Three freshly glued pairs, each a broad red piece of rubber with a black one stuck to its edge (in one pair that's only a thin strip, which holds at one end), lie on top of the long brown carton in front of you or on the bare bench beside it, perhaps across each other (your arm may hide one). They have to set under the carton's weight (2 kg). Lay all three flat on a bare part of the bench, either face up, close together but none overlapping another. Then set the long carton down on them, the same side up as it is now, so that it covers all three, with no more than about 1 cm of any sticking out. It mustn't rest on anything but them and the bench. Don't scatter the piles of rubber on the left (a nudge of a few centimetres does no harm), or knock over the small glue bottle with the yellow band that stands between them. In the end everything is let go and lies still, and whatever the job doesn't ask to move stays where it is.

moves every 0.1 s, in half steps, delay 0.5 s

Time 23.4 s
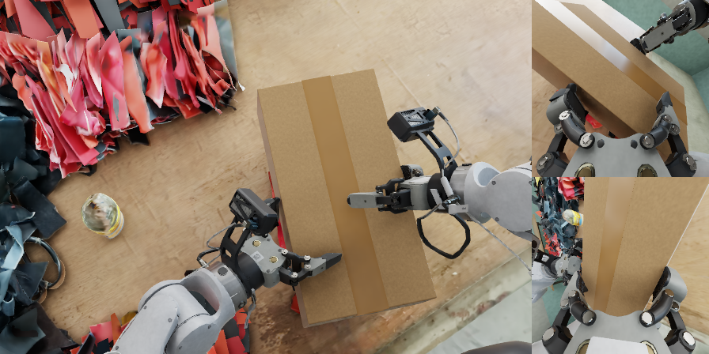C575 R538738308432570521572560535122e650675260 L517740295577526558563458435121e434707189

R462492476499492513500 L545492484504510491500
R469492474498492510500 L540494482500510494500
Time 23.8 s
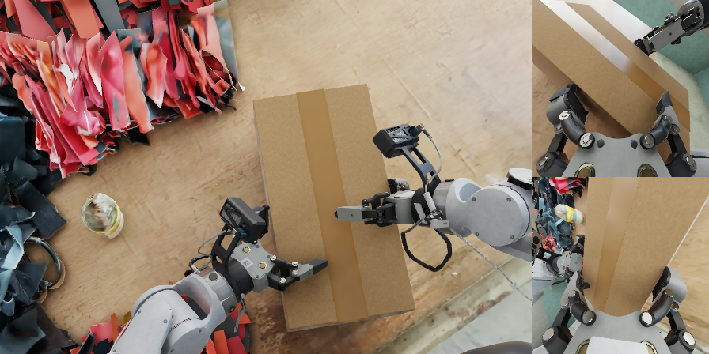C575 R535747306432570520572560535122e647681260 L514749294577526559564457436121e437709188

R504504500500500500500 L496500500500502500500
R518508503500500500500 L481502503499498502500
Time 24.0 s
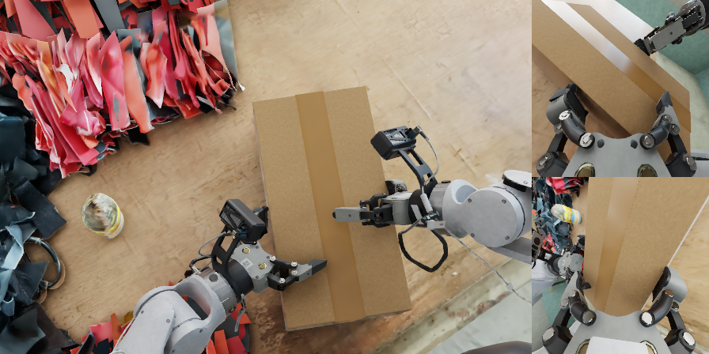C575 R535749306432570521572560534122e647682260 L514752294576526559564458436121e438710188

R531500504 L471494501
R540494508 L464488498
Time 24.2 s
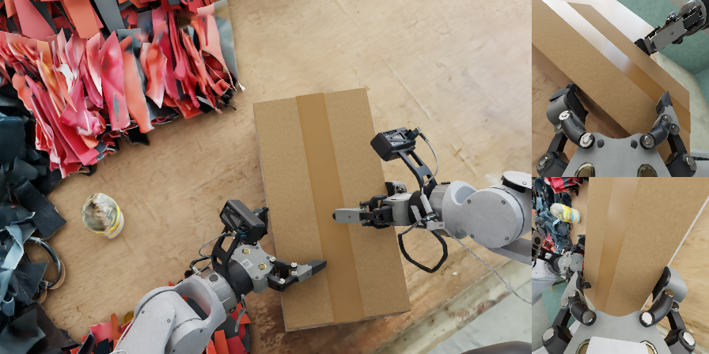C575 R535750306432570520572560535122e647682260 L514752294576526559564457436121e438710188

R527494507 L476488501
R511496505 L491494501
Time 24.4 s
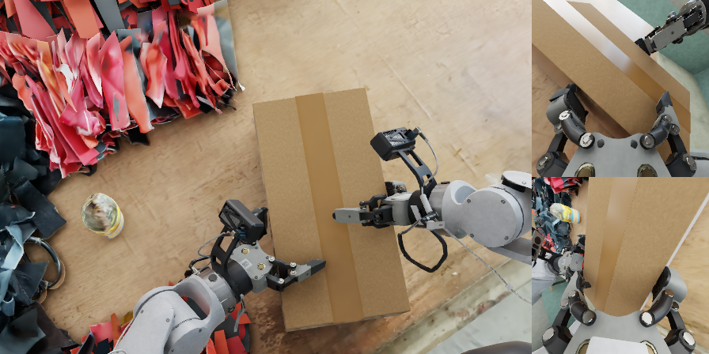C575 R535750306432570520572560535122e647682260 L514753294577526559564457436121e438710188

L497496501
L497496501
